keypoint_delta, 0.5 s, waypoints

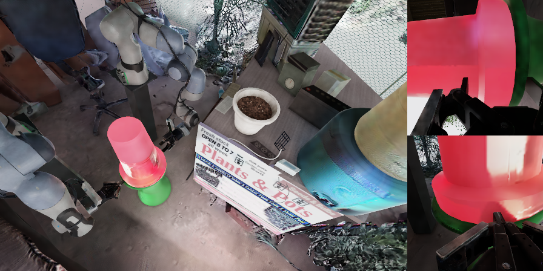R -366 1106 382, 64 22 74, 76 1 -65, 0. L -168 1088 611, -65 6 -76, 10 100 0, 84. Camera 1540, 8 83 55, 100 -10 0

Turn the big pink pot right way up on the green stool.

R517488520502496500501495499 L499498500501505501500496500
